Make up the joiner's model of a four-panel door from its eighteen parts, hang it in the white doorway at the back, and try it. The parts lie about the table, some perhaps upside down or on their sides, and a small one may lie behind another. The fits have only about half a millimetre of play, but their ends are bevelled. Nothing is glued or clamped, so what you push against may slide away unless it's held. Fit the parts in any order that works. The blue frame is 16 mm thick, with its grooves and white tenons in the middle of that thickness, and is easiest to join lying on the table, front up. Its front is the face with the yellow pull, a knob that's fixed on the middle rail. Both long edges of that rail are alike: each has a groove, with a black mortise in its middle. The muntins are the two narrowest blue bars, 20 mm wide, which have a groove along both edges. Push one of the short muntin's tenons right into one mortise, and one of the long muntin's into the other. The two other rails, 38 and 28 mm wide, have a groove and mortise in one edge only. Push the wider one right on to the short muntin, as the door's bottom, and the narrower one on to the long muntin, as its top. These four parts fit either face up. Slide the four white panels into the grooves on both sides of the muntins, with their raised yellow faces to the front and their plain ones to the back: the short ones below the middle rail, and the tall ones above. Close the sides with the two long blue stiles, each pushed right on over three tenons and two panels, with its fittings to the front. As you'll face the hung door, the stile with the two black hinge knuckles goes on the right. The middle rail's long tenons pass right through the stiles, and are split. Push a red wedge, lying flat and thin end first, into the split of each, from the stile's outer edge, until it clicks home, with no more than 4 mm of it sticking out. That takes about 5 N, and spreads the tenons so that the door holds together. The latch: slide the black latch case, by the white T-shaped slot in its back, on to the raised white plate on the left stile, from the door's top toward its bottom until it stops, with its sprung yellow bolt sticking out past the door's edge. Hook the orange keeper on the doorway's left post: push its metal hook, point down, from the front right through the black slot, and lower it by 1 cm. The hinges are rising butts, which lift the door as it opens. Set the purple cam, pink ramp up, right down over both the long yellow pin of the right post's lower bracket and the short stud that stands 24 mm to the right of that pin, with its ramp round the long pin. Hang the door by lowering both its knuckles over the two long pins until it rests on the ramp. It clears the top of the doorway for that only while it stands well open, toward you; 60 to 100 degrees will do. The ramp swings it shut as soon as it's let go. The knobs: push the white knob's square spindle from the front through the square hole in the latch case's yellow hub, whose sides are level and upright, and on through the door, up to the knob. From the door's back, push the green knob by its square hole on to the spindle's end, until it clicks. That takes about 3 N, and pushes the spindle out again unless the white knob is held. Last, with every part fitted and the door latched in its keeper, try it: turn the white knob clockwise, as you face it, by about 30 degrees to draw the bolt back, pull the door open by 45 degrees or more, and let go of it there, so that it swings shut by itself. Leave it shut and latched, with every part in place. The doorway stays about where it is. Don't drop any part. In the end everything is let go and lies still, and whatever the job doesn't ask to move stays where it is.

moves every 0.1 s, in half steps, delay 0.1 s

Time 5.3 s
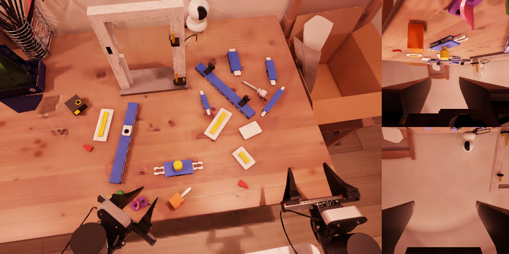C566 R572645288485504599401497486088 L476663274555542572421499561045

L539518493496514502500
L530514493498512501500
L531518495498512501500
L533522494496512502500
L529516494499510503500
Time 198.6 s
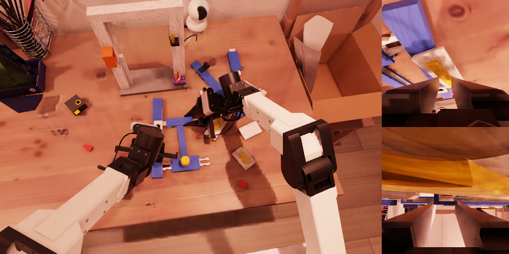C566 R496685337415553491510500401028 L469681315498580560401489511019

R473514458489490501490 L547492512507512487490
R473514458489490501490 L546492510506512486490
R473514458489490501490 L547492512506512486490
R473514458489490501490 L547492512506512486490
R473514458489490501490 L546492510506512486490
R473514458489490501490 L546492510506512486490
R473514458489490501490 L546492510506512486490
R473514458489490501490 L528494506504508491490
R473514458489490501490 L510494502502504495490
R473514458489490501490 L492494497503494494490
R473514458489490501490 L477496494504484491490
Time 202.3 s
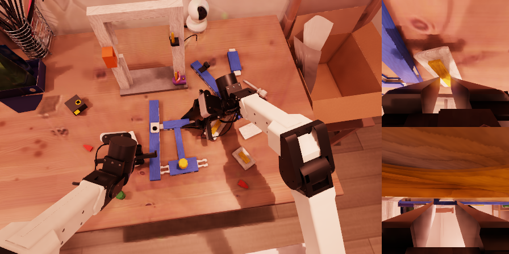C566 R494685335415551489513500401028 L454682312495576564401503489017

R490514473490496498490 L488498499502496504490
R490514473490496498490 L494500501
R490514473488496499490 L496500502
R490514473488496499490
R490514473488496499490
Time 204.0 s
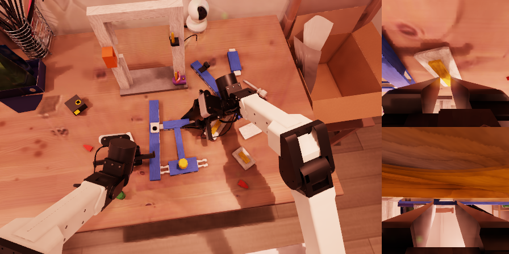C566 R494685335415551489513500401028 L452685312492575565401502486016

R490514473488496499490 L499504498
R490514473488496499490 L501506497
R490514473488496499490 L501508497
R490514473488496499490 L500506496
R490514473488496499490 L500506496
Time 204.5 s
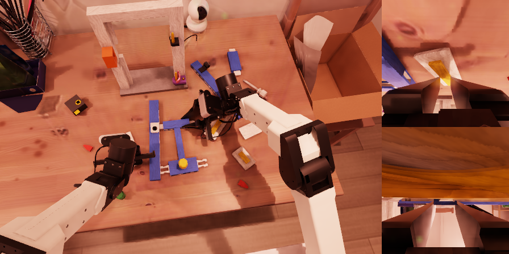C566 R494685335415551489513500401028 L452685313492575566401502486016

R490514473490496498490 L500506496
R490514473490496498490 L500506496
R490514473490496498490 L500506496
R490514473487496498490 L500506496
R490514473487496498490 L500506496
R491514475490496498490 L500506496
R491514475490496498490 L500500500500500500490
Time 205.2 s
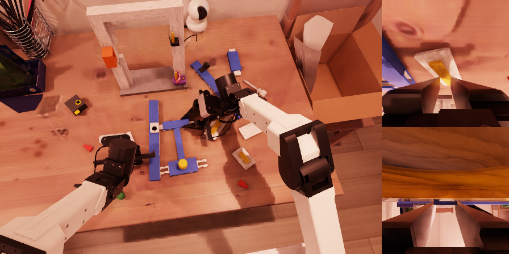C566 R493685334415551488513500401028 L452685313492575566401502486016

R491514475490496498490
R492514477490496498490
R492514477490496498490
R491514475490496498490
R491514475490496498490
R492514477490496498490 L500500500500500500516
R492514477490496498490 L499500498500500500516
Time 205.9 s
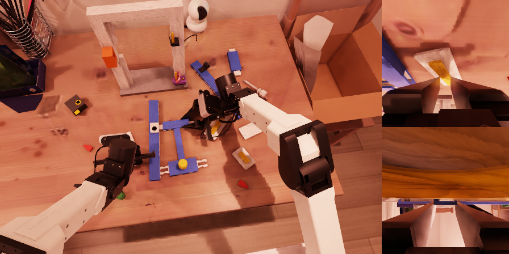C566 R493685334415551488513499401028 L452685313492575566401502486018

R492514477490496498490 L500500500500500500512
R492514477490496498490 L498496501
R494514476490496498490 L498496501
R492514477490496498490 L498496501
R492514477490498498490 L499496503
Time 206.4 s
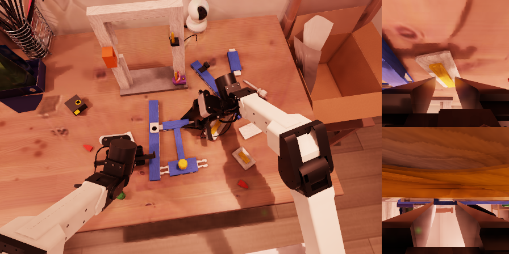C566 R493685334415551488514499401028 L452686312492575565401501487031

R492514477490498498490 L501474497
R492514477490498498490 L504454491
R492514477490496498490 L525442505502502499500
R492514477490496498490 L547446520
R492514477490498498490 L561468529502506499500
R492514477490498498490 L559490530500506500500
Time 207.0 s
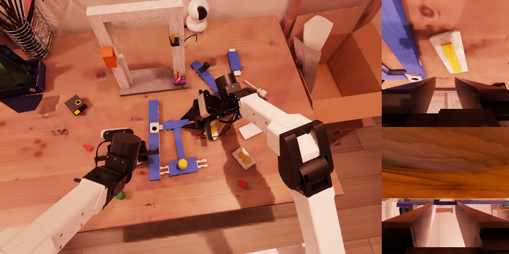C566 R493685334415551488514499401028 L457676313493575565401501488031

R492514477490498498490 L549500524
R492514477490496498490 L541498522
R492514477490496498490 L535498520502502499500
R494514476490496498490 L530500518
R492514477490496498490 L525500516
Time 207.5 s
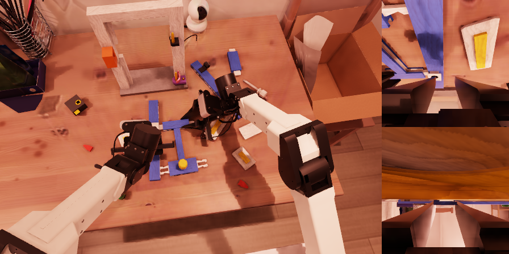C566 R493685334415551488514500401028 L467677318494577564400500491031

R492514477490496498490 L518498513
R494514476490498498490 L515500510504502498518
R494514476490498498490 L512504510504502498518
R492514477490498498490 L513506511504502498510
R492514477490496498490 L515506510
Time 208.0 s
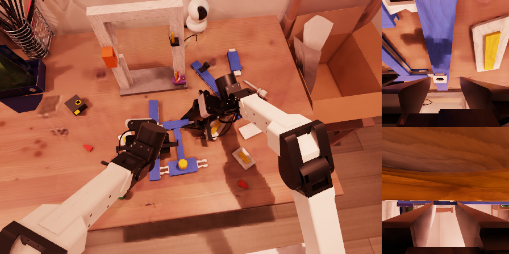C566 R493685334415551488513500401028 L469679319494577564400500492048

R492514477490496498490 L515502512
R492514477490496498490 L513498511
R494514476490496498490 L509494509
R494514476490496498490 L506492508
R492514477490496498490 L508492507
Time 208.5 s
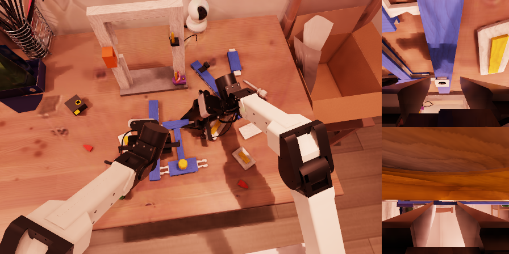C566 R493685334415551488514500401028 L470681320495577564400500492048

R492514477490496498490 L508492507
R494514476490496498490 L506492508
R494514476490498498490 L505494506
R492514477490498498490 L504496503
R492514477490498498490
R494514476490496498490
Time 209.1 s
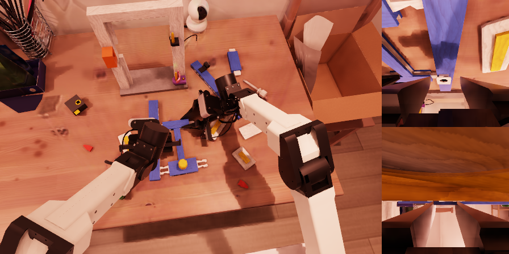C566 R493685334415551488513500401028 L471680321496576565400501493048

R492514477490496498490
R494514476489496497490
R492514477490496498490 L498510505
R494514476490496498490 L497518508500496500500
R494514476490498498490 L495518507
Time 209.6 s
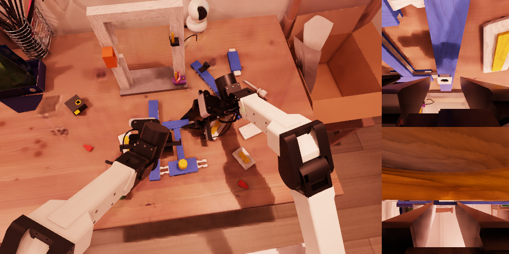C566 R493685334415551488514499401028 L471681321496576565400501492048

R494514476490498498490 L494516505
R492514477490498498490 L496514505
R492514477489496497490 L496514505
R492514477489496497490 L495516503
R494514476490496498490 L495518503
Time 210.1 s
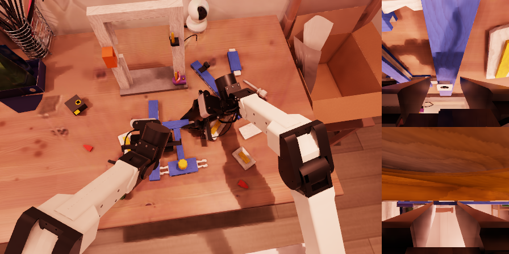C566 R493685334415551488514499401028 L471684322495576565400501491048

R494514476492496497490 L496514502
R494514476492498497490 L496512502
R495514478490498498490 L496510502
R495514478489498497490 L496508500500500500460
R493514479489496497490 L496504500500500500460
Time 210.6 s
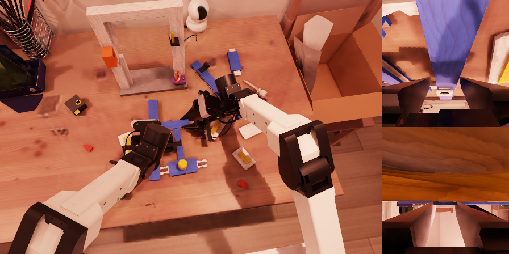C566 R493685334415551488514500401028 L471687323495576565400501491042

R493514479490498498490 L496504500500500500466
R495514478490498498490 L501504497497500499469
R495514478490498498490 L501504497498500501469
R495514478490498498490 L501504497500500500469
R495514478490498498490
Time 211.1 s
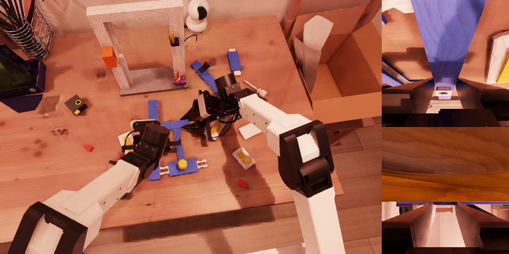C566 R493685334415551488514500401028 L470687323494576565400501491032

R493514479489496497490
R493514479489496497490
R495514478490498498490
R495514478492498497490
R495514478492498497490
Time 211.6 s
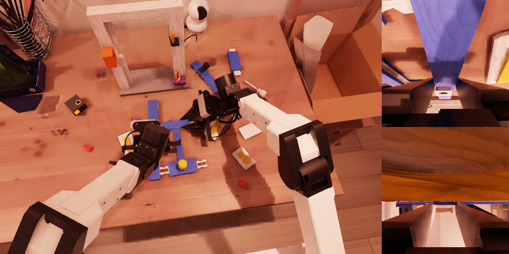C566 R493685334415551488514499401028 L470687323494575566400501491032

R495516478489498497490
R495514478489498497490
R495514478489498497490 L495502498
R495514478490498498490 L489500497
R495514478490498498490 L485500497
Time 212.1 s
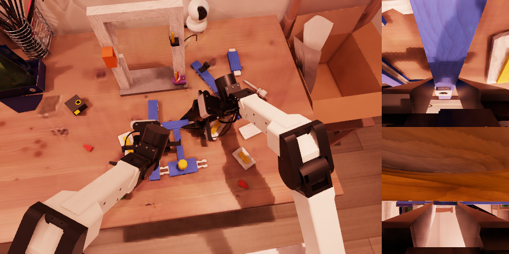C566 R493685334415551488514500401028 L470687323495575566400501491032

R495514478489498497490 L479500495
R495514478489496497490 L480500497
R495514478489496497490 L486502499
R496514480490498498490 L490480498
R496514480492498497490 L490460498
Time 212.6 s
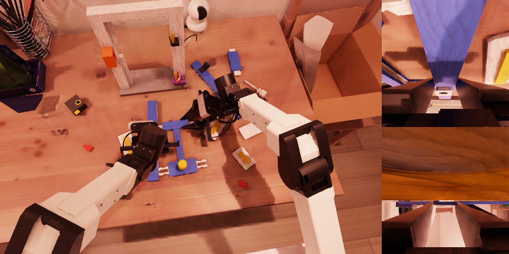C566 R493685334415551488514499401028 L469687322496575566400502492032

R496514480492498497490 L470440502
R496514480490498498490 L454428511
R496514480490498498490 L436436511503500501490
R496514480490498498490 L425450508
R496514480490498498490 L428460504
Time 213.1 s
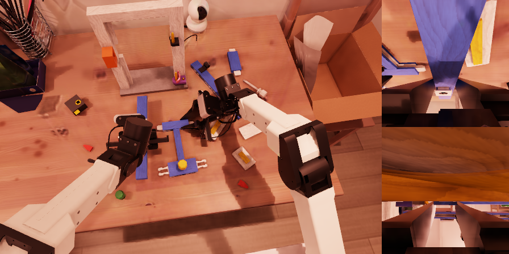C566 R493685334415551488514500401028 L460676322495577564400502491032

R496514480490498498490 L426474501504498503490
R496514480490498498490 L428486500
R496514480490498498490 L423492500
R496514480490498498490 L428498500507500501490
R496514480490498498490 L434502499507502501490
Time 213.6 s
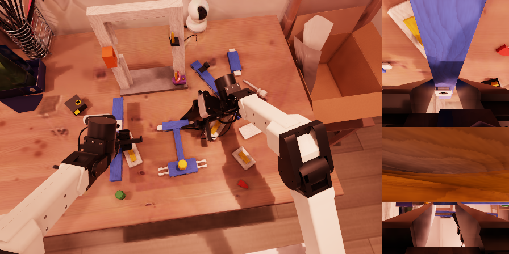C566 R493685334415551488514500401028 L442676320494578562401501489032

R496514480490498498490 L444506500508502503490
R496514480490498498490 L462510504508502503490
R496514480489498497490 L478512509510502502490
R496514480489498497490 L485512510507500501490
R496514480490498498490 L488508511507500501490
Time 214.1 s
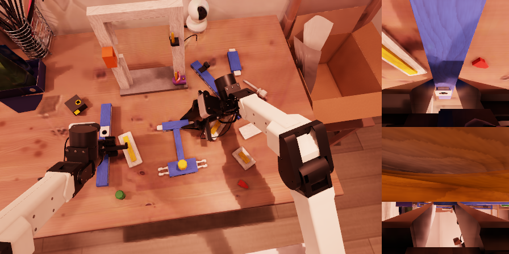C566 R493685334415551488514499401028 L433682317494578563401501489032

R496514480490498498490 L490496512508500503490
R496514480492498497490 L492496511508500503490
R496514480490498498490 L495496512507500501490
R496514480490498498490 L495500512
R496514480489498497490 L495500512
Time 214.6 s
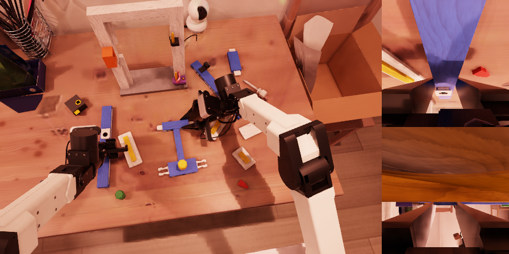C566 R493685334415551488514500401028 L432686317494577564401501489032

R496514480489498497490 L494502510
R496514480490498498490 L492502506
R496514480490498498490 L493500504
R496514480490498498490 L493498504
R496514480490498498490 L495498503
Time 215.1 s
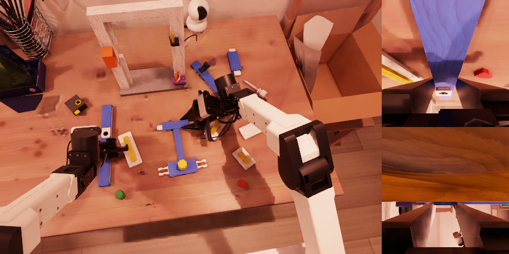C566 R493685334415551488514499401028 L432687318494575565401501489032

R496514480490498498490 L494498501
R496514480490498498490 L494498501
R496514480490498498490 L494498501
R496514480490498498490 L495498503
R496514480490498498490 L496498502
R504516495495502494490 L498498501501500502514
R514516509500504491490 L498498501501500502513
R513516507500504491490 L500474496501500502512
R513518507500504491490 L504444491
R513518507500504491490 L510444488498512510500
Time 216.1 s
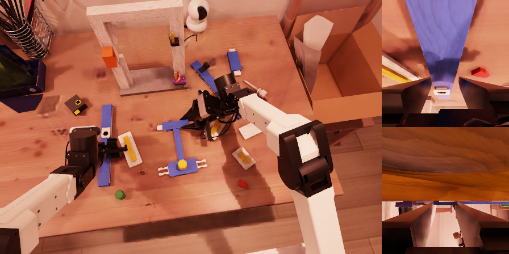C566 R493685334415551487514499401028 L431685318494575565401501489044

R512516505500504491490 L514462488494522519500
R512518505500504491490 L515482490492530527500
R512518505500504491490 L514488493491532530500
R512516505501504493490 L513492495493532531500
R512516505500504491490 L513494495493532531500
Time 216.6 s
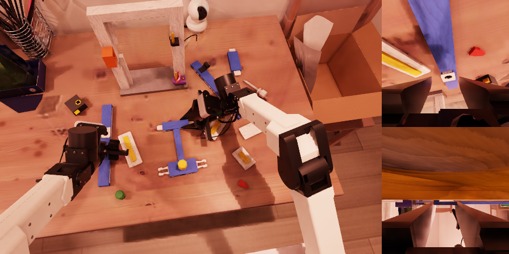C566 R493685334415551487514499401028 L434678316493577563402485509044

R512516505501504493490 L514494497493534529500
R512516505500504491490 L515494499493534529500
R512516505500504491490 L516496496493534529500
R512516505500504491490 L516498496493534529500
R511516503501504493490 L513498495492534527486
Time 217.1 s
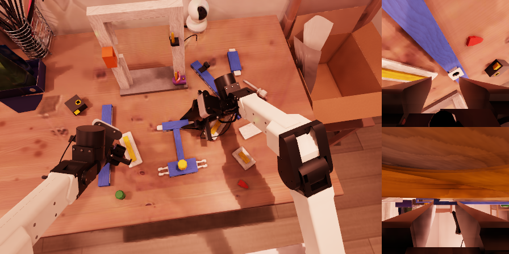C566 R493685334415551487514499401028 L437678315492580560413465535044

R511516503501504493490 L514498497492534527486
R512516505501504493490 L515496494492534527492
R511516503498504492490 L516496496493534526500
R509516504498504492490 L515496494493534526500
R509516504498504492490 L514496497493534526500
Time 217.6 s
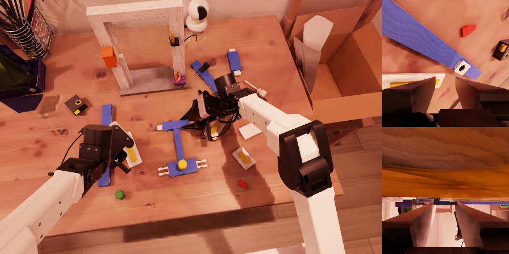C566 R493685334415551488514500401028 L440678314491582557434452558031

R512516505499504494490 L515496494492536527500
R512516505501504493490 L515496494492536527500
R509516504501504493490 L515496494492536527500
R509516504499504494490 L515496494491536525500
R509516504499504494490 L515496494491534525500
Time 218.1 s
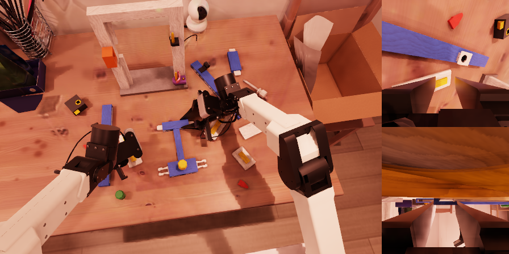C566 R493685334415551488514500401028 L443677313489583555464445576031

R509516504501504493490 L517496493491534525500
R509516504501504493490 L516498492491536525500
R512516505501504493490 L514498493491536525500
R512516505499504494490 L514496493491536525500
R512516505499504494490 L514494493491536525500
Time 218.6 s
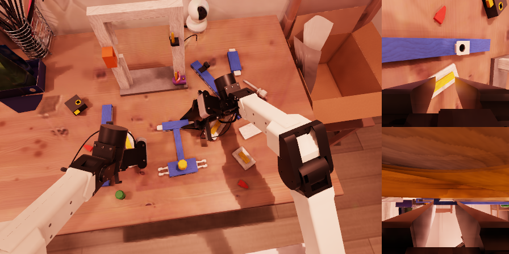C566 R493685334415551488514500401028 L445677312487584552497447585031

R509516504501504493490 L514496493490536523500
R508516503499504494490 L514496493490536523500
R509516504499504494490 L514496493490536523500
R511516503501504493490 L515496490490536523500
R511516503501504493490 L515498490488536524500
